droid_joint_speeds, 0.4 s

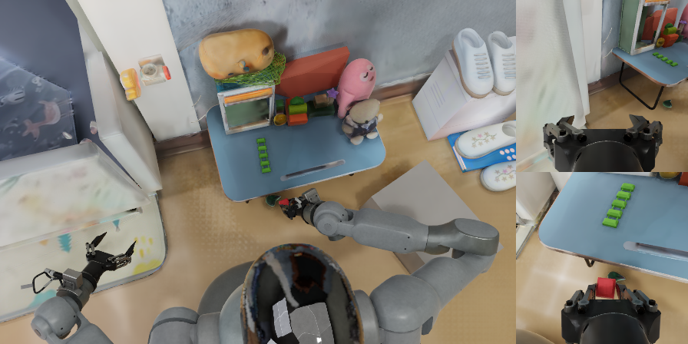R joints -18 35 -52 119 93 -28 43, 386 -74 258, 42 34 -84, 45 -88 -13, 34. L joints 96 -71 -90 -114 -5 28 75, 296 455 390, 74 -30 -60, -38 -93 0, 97. Camera 50 41 1545, 34 -2 -94, -10 -99 -1

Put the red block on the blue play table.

[0.24, 0.19, 0.28, -0.28, 0.47, -0.04, 0.30, 1.00, 0.00, 0.00, 0.00, 0.00, 0.00, 0.00, 0.00, 0.00]
